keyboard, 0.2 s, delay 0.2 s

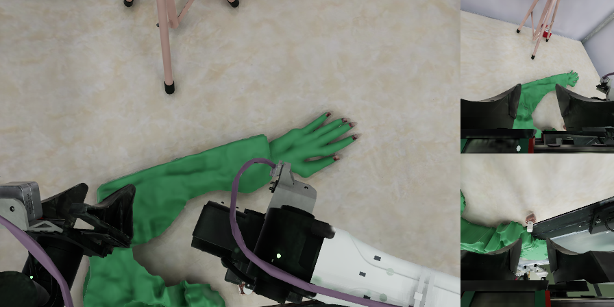R 52 652 -35, 3 100 -2, 96 -4 -29, 54. L -174 567 86, 17 26 95, 92 -39 -6, 78. Camera 767, 1 97 24, 100 -1 0

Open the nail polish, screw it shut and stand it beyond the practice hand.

L> x1
